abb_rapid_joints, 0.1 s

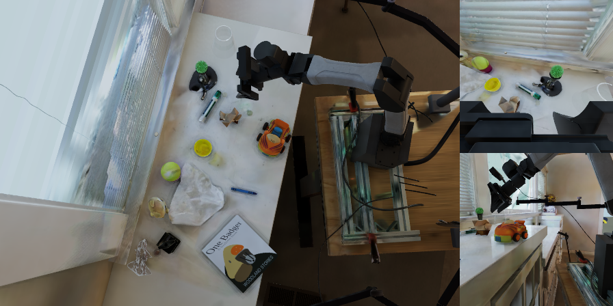R joints -8 112 83 -10 -18 -12, 523 -30 103, 78 21 -59, 23 -97 -4, 74. Camera 449 404 1380, 4 -17 -99, -97 -22 -1
MoveAbsJ [-8.2,112.0,83.3,-9.8,-18.4,-11.6], vmax, fine, tool0;
g_MoveTo 73.6;

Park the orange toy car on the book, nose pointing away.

MoveAbsJ [-10.2,105.5,75.1,-7.1,-33.6,-22.8], vmax, fine, tool0;
g_MoveTo 74.0;
